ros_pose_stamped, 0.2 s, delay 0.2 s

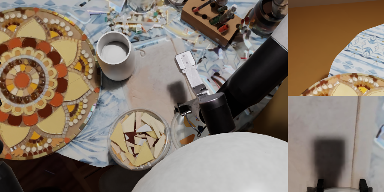R 213 -173 15, 27 -6 -96, -21 -98 0, 52. L 563 233 178, 79 -12 -60, -14 -99 1, 69. Camera 165 15 1019, 13 -9 -99, -56 -83 0
right_pose: {position: {x: 0.2131, y: -0.1734, z: 0.0147}, orientation: {x: 0.985, y: -0.103, z: 0.137, w: 0.014}}
right_gripper: {position: 0.0518}
left_pose: {position: {x: 0.5632, y: 0.2327, z: 0.1778}, orientation: {x: 0.891, y: -0.061, z: 0.448, w: 0.036}}
left_gripper: {position: 0.0693}

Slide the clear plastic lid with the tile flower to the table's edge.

right_pose: {position: {x: 0.2071, y: -0.1722, z: 0.0137}, orientation: {x: 0.986, y: -0.102, z: 0.133, w: 0.014}}
right_gripper: {position: 0.0520}
left_gripper: {position: 0.0694}
